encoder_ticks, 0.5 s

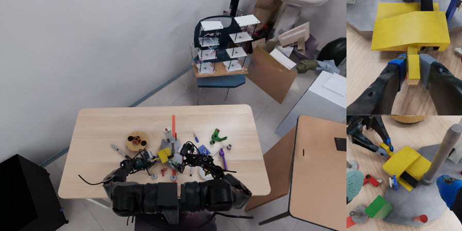R joints 9 37 -41 90 24 26 -13, 272 -14 134, 39 75 -53, 89 -46 0, 83. L joints -27 -30 64 36 -10 -33 -38, 291 96 29, 36 -78 -50, -91 -41 -2, 10. Camera -131 -18 1224, 52 1 -86, -2 -100 -2
2156,2466,1578,3075,2323,2346,1899,83,1740,1709,2779,2454,1935,1673,1618,10

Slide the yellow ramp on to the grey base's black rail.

2156,2466,1578,3075,2323,2346,1899,83,1730,1729,2778,2454,1934,1672,1645,0
